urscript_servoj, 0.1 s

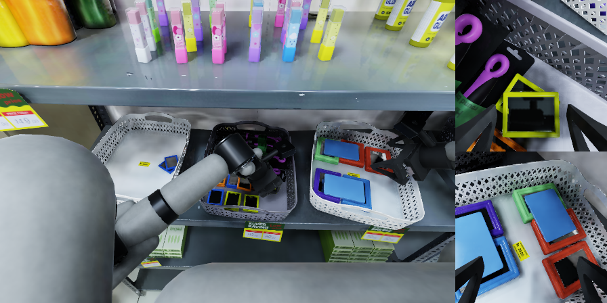R joints 37 58 53 -139 24 36 -54, 457 -338 129, 64 38 -67, 68 -69 26, 86. L joints -14 24 -46 -122 -4 70 -34, 452 -57 25, 21 -50 -84, -91 -41 1, 65. Torso joints 709. Base. Camera 64 62 547, 70 0 -72, 0 -100 0
servoj([0.6440, 1.0076, 0.9173, -2.4262, 0.4246, 0.6211, -0.9393]) # right
rq_move(11) # right
servoj([-0.2495, 0.4162, -0.7943, -2.1245, -0.0708, 1.2207, -0.5913]) # left
rq_move(71) # left
set_torso([0.709])
set_base([0.000, 0.000, 0.0000])

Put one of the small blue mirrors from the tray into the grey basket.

rq_move(7) # right
servoj([-0.2678, 0.4162, -0.7929, -2.1531, -0.0643, 1.2594, -0.5913]) # left
rq_move(66) # left
set_base([0.000, 0.000, 0.0001])
